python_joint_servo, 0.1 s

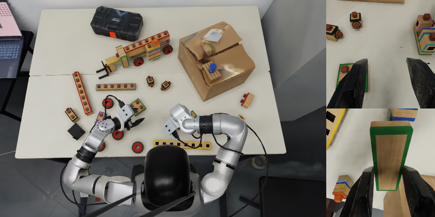R joints -103 -46 89 -23 -5 52 87, 274 -87 118, 14 -22 -96, 82 58 -1, 31. L joints -25 66 -13 -21 -51 35 -32, 301 107 113, 45 -74 -49, -85 -52 0, 45. Camera 14 3 1034, 32 0 -95, -2 -100 -1
right.servo_j([-1.803, -0.801, 1.549, -0.403, -0.089, 0.915, 1.527])
right.gripper.move(0.031)
left.servo_j([-0.431, 1.151, -0.227, -0.373, -0.889, 0.617, -0.562])
left.gripper.move(0.045)

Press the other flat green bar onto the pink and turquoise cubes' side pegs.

right.servo_j([-1.799, -0.695, 1.573, -0.338, -0.069, 0.992, 1.488])
right.gripper.move(0.000)
left.gripper.move(0.047)
